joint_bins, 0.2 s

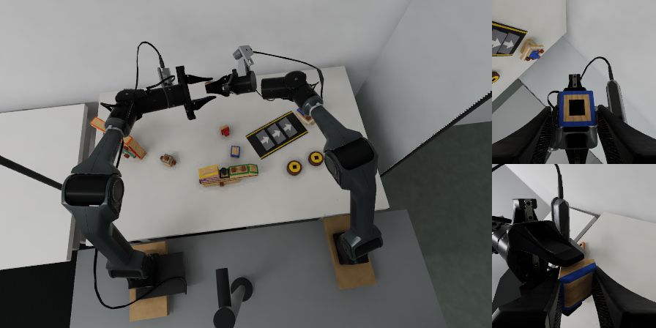R joints 15 124 -102 84 58 -59, 457 56 260, 17 94 -30, 67 -33 -67, 31. L joints -10 109 -86 -83 60 -30, 449 66 267, 33 -91 -25, 72 7 69, 48. Camera -46 -5 908, 37 -2 -93, -9 -100 -2

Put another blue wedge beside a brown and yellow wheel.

128 128 128 128 128 128 0 142 119 137 132 141 130 132
